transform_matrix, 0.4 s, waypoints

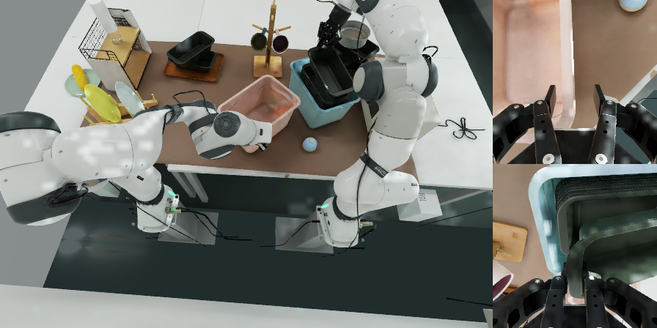R 636 -270 247, -30 34 -89, -90 -42 14, 19. L 207 -27 158, 42 -26 -87, -71 -69 -13, 50. Camera -272 -10 951, 41 3 -91, 8 -100 1
right matrix: 0.325 -0.896 -0.304 0.636 -0.840 -0.421 0.343 -0.270 -0.435 0.143 -0.889 0.247; gripper: 0.019
left matrix: 0.564 -0.712 0.418 0.207 -0.674 -0.689 -0.265 -0.027 0.477 -0.132 -0.869 0.158; gripper: 0.050

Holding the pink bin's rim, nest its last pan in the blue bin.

right matrix: 0.308 -0.892 -0.332 0.639 -0.845 -0.417 0.335 -0.266 -0.437 0.177 -0.882 0.207; gripper: 0.000
left matrix: 0.555 -0.710 0.433 0.226 -0.668 -0.691 -0.275 0.003 0.495 -0.137 -0.858 0.226
